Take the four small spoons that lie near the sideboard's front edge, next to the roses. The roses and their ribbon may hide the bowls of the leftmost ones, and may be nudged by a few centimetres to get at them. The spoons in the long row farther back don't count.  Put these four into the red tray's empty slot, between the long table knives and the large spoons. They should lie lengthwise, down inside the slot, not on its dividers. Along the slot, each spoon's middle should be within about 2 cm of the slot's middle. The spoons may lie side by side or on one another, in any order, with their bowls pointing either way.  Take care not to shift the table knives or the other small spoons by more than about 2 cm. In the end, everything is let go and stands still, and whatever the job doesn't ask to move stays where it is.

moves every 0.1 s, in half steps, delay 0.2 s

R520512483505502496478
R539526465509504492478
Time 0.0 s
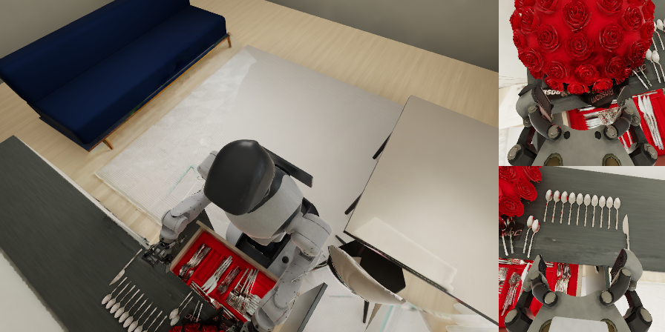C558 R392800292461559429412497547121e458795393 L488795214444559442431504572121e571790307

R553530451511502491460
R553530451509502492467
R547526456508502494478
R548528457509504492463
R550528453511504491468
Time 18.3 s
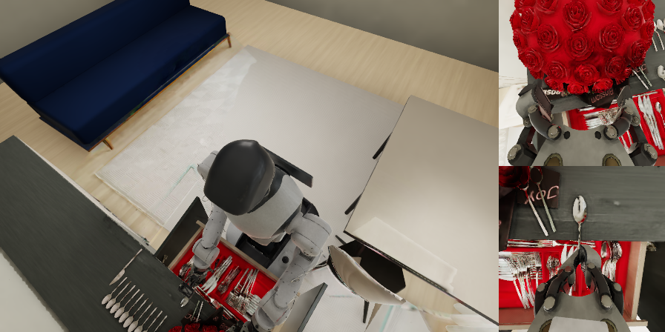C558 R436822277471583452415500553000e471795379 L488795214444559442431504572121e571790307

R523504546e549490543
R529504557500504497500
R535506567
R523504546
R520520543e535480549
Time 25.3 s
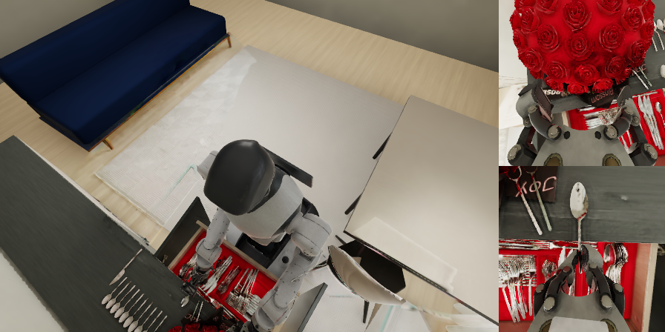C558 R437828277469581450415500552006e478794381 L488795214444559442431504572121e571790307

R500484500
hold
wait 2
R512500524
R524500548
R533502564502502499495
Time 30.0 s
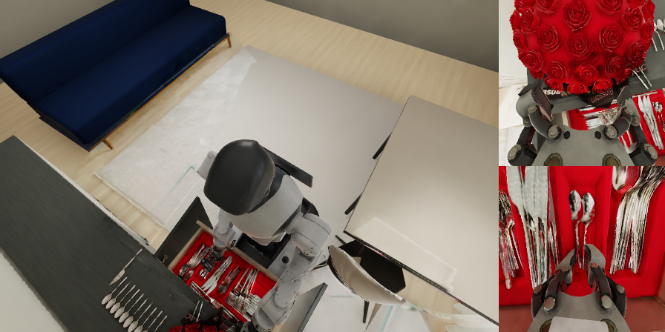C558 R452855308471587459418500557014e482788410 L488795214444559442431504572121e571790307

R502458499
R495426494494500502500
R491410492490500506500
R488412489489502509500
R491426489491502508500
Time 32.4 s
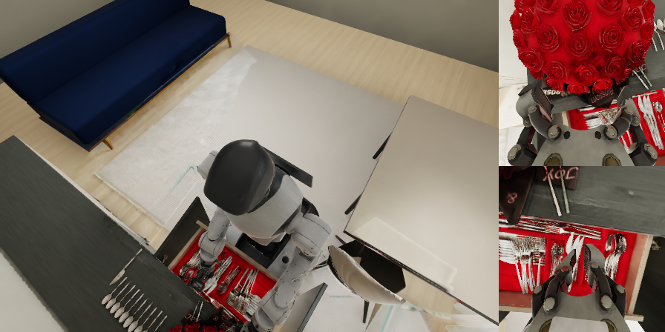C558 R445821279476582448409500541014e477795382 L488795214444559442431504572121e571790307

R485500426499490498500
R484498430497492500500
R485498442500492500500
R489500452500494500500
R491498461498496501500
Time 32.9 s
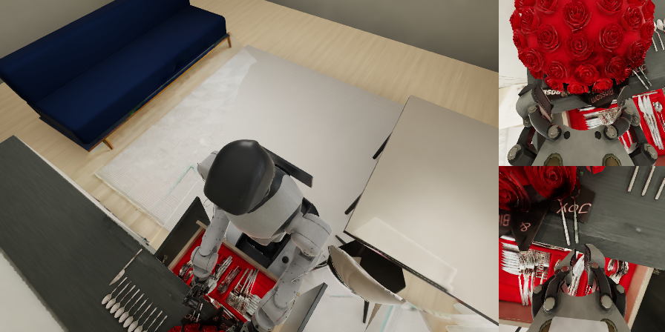C558 R441821262481582446406500533014e472794368 L488795214444559442431504572121e571790307

R494498468500496500500e471496477
R495498473500496500500e467496483
R493498485
R495500488
R497500487
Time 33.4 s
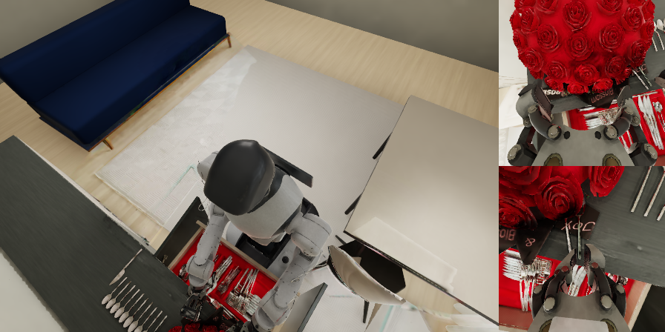C558 R439821254483582445404500530014e467792361 L488795214444559442431504572121e571790307

R497500484499498498500
R499500483e481496490
R497500484e478496490
R495498488
R496498493
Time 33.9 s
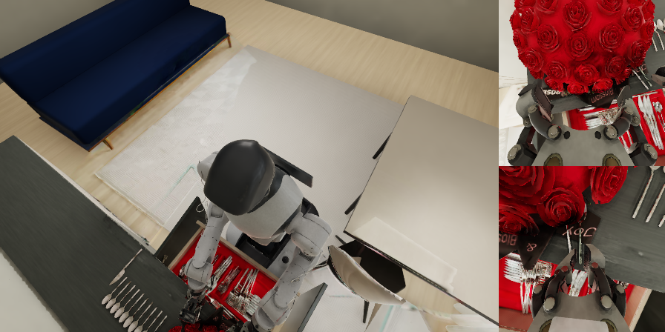C558 R439822251484582445404501529014e464792359 L488795214444559442431504572121e571790307

hold
hold
hold
R497510484504498499500
R494522474509498498500
R494526477507498499500
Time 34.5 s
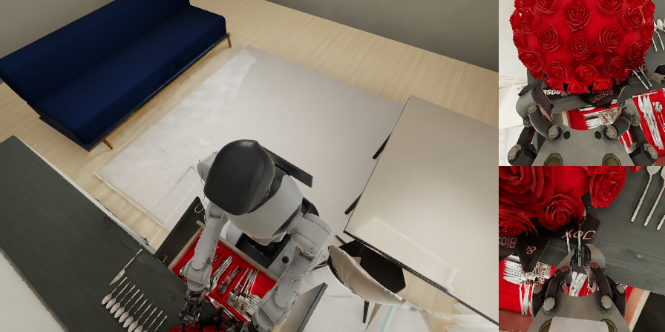C558 R438822250484582446404500528014e463791357 L488795214444559442431504572121e571790307

R496526483
R499522493e482498497
R502514499e480500501
R496508501
R497508500
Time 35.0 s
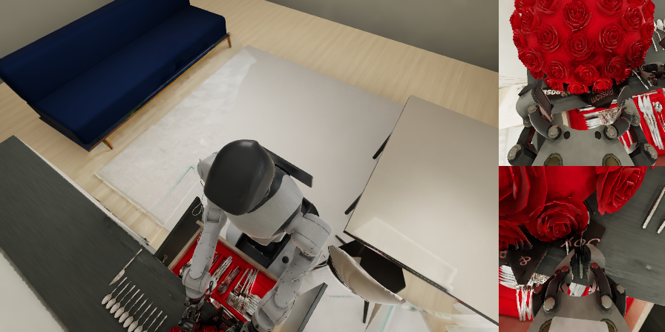C558 R437828246486584448404501527014e460789353 L488795214444559442431504572121e571790307

R498506501
R500506503
R500506503502500499487
R500506503502500499486e490498501
R500506503502500499495
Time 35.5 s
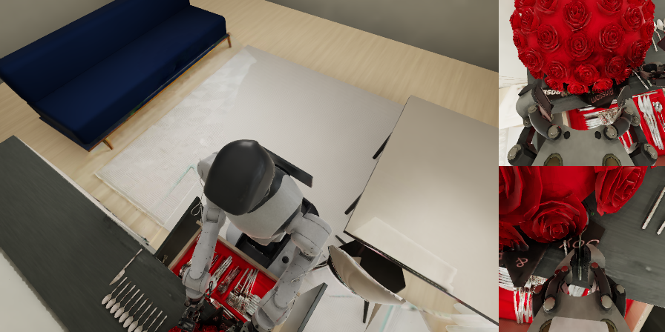C558 R437828245485584448404500527006e459789353 L488795214444559442431504572121e571790307

R500506503503500500495
R500506503503500500495
R502498512
R504490520
R506488532
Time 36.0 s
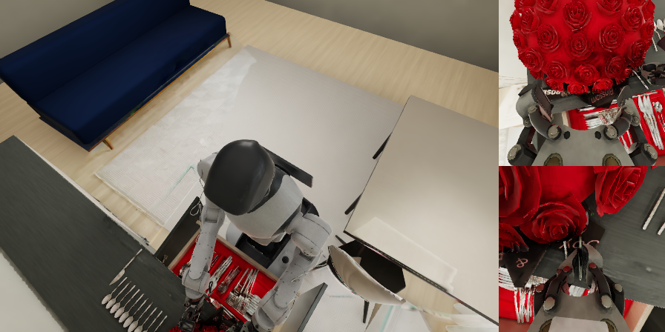C558 R437828245486585449404500527006e458789354 L488795214444559442431504572121e571790307

R506490539
R506496539
R505500525
R505484527496500501495
R505468537493500504495
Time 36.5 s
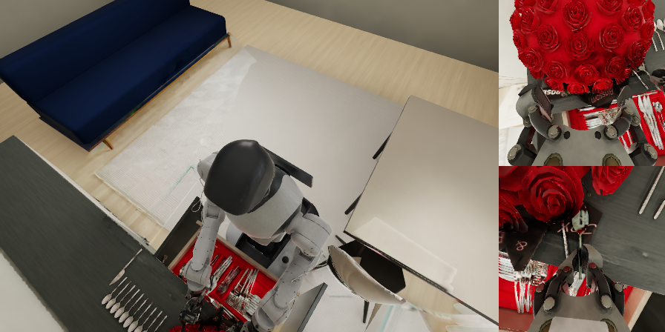C558 R438826253486585449404500527006e458792360 L488795214444559442431504572121e571790307

R503478526
R502496509
hold
hold
hold
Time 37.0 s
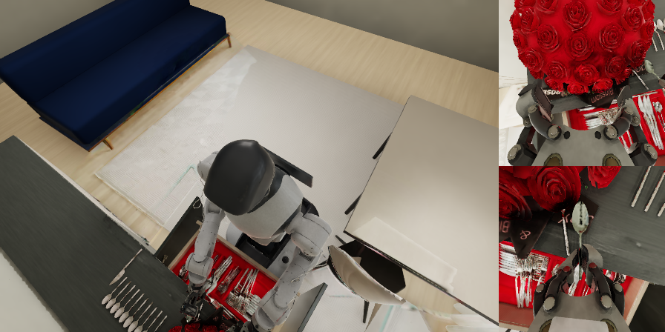C558 R439822258485583446404500527006e459794366 L488795214444559442431504572121e571790307

R506500529500502500495
R511500556500506500495
R515504571502510499495
R517506574502512499495
R518504571500514500495
R518504571500514500495
R519504573500512497495
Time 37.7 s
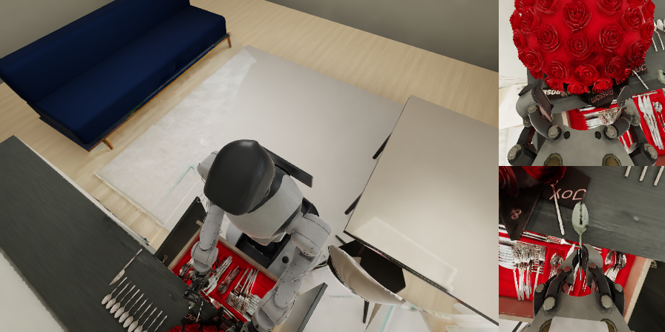C558 R441822274479583448407499537005e464795379 L488795214444559442431504572121e571790307

R519504576500514497495e551494567
R513504547500508500495e546494540
R516506544500508497495
R513504559500512500495
R517506574500514500495
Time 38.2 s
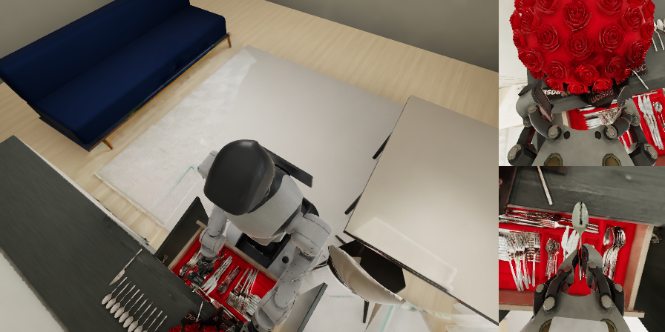C558 R445823287475583450411500545005e472795392 L488795214444559442431504572121e571790307

R518528566503510497495e549476566
R516548557503508497495e546474558
R514554554505508496495
R509564536506502495495
R503572516507500496495
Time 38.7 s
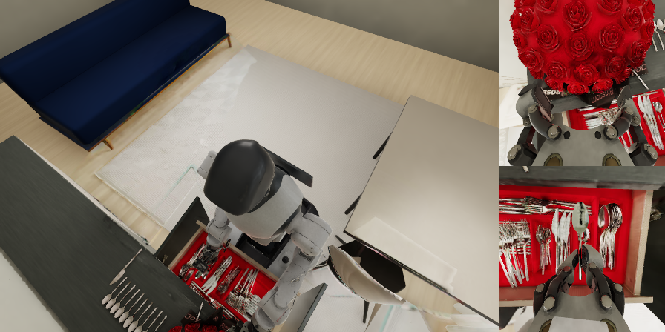C558 R448828302470583453416500554005e480790405 L488795214444559442431504572121e571790307

R499572508509500498495
R501546504
R498534501
R499534498
R498536501
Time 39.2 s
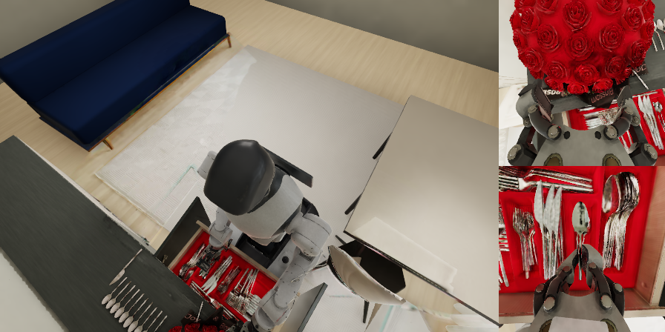C558 R449843305472586457416500554005e481789409 L488795214444559442431504572121e571790307

R498530501
R498522501
R499514498
R499510498
R499512498
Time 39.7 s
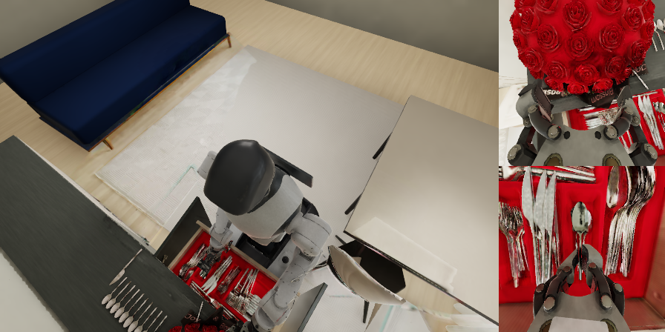C558 R449850305472586457416500554005e481789409 L488795214444559442431504572121e571790307

R500514500
R500514500
R499514498
R499508498
hold
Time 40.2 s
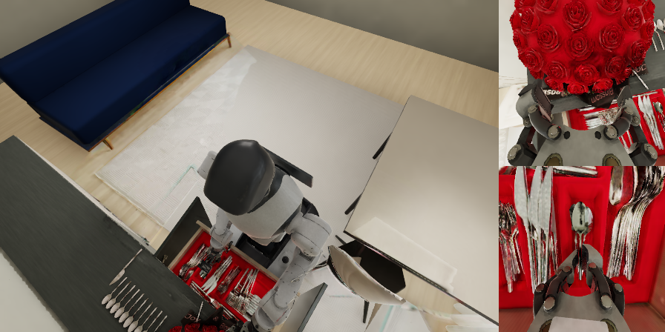C558 R449853305472586457416500554005e481789408 L488795214444559442431504572121e571790307

hold
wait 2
R499500498499500498514
R499500498499500498508
R500500500500500500505
hold
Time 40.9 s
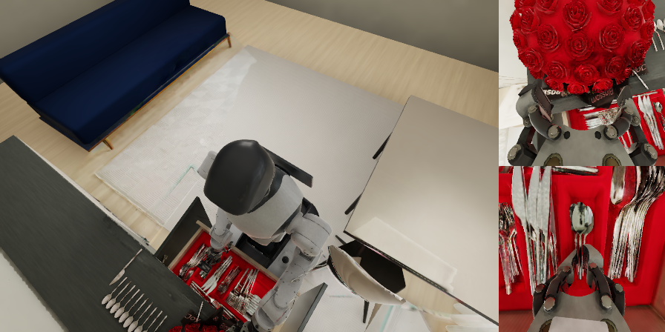C558 R449854305472586457416500555011e481789408 L488795214444559442431504572121e571790307

hold
hold
R500478500
R500458500
R498428494495500504500
R495412491492500506500
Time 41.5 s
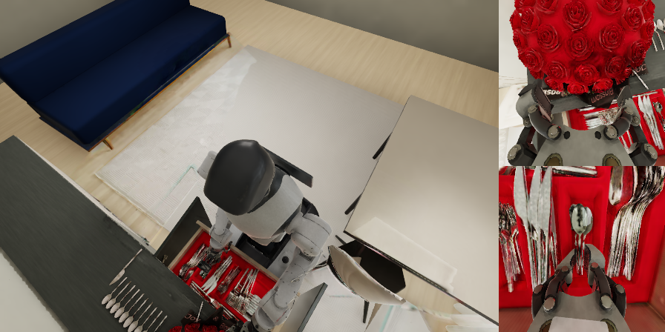C558 R448852305472586457416500554013e481789408 L488795214444559442431504572121e571790307

R494416487491500505500
R491428486491500505500
R494460490494500502500
R499486496
hold
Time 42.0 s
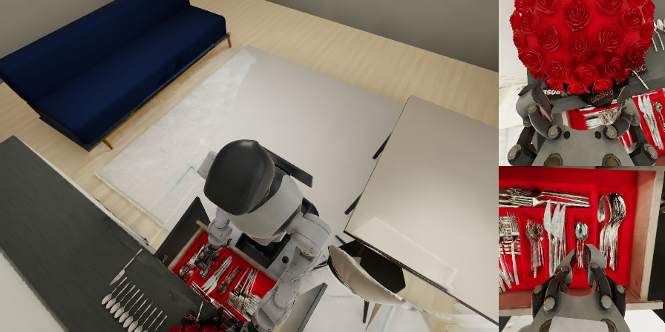C558 R447833302468582452416500555013e480790408 L488795214444559442431504572121e571790307

hold
R499476477500492500500
R497452453500484500500
R493442433496482501500
R494452430496484501500
R494460430498484501500e493516423
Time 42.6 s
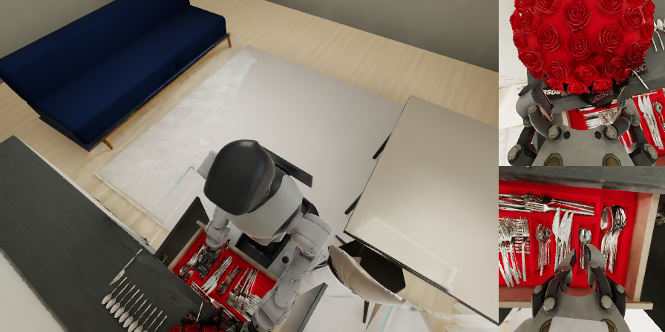C558 R447828297473583450412500548013e478792403 L488795214444559442431504572121e571790307

R495474457498490501500e509506448
R494486453497492500504
R496494439500486500500
R493490425500484500500
R494492453500492500500e500500450
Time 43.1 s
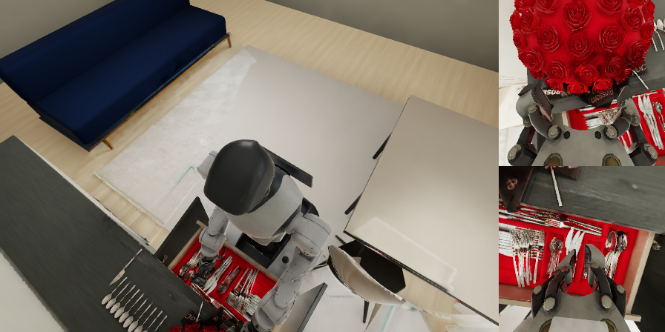C558 R446821283479582447407500536015e476795388 L488795214444559442431504572121e571790307

R494498453500492500500e503498453
R498504439500486500500
R493500425498484501500
R494498453500492500500
R495498460500492500500
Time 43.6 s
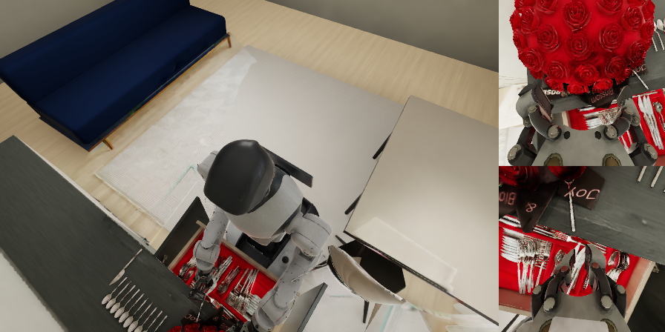C558 R446821268486582445403500525017e473795374 L488795214444559442431504572121e571790307

R497502456500490500500
R494502455500492500500
R495500463500492500500
R496500470500494500500
R497500481e478498490
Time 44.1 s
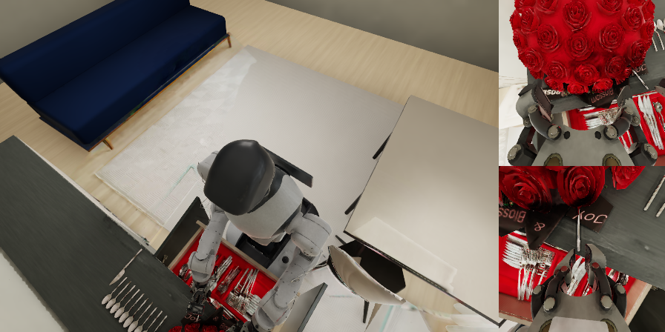C558 R445821257491582444401500516017e468793365 L488795214444559442431504572121e571790307

R498500486500498500500e476498494
R496500485
R496500485498498501500
R498500486
R500502487500498500500
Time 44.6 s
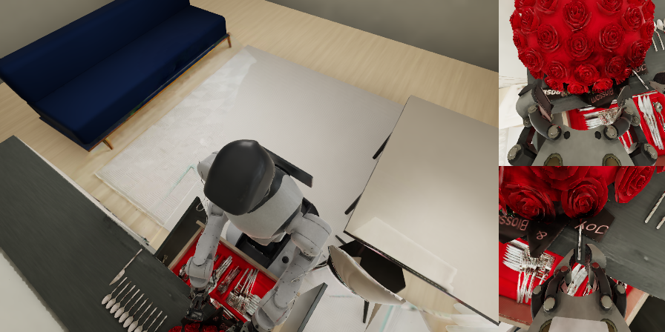C558 R444821252492582443401500514017e464792360 L488795214444559442431504572121e571790307

R500502484
R498500488e481496493
R499500496e482498497
R496500501
hold
